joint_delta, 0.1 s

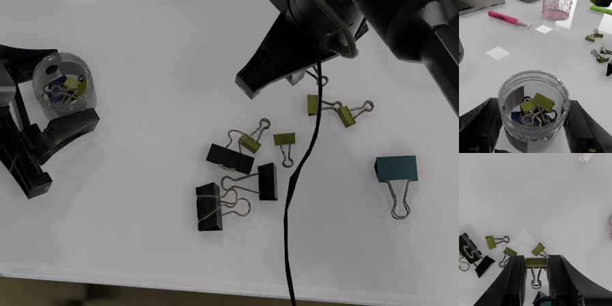R joints 28 117 -99 0 68 -13, 376 -85 85, 5 3 -100, 70 -71 2, 17. L joints -1 121 -40 66 -57 -22, 353 126 28, 50 -76 -41, -83 -56 2, 49. Camera 10 1 853, 34 -3 -94, 5 -100 5

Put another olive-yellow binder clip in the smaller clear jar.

R503490507512500499495 L500500500500500500494
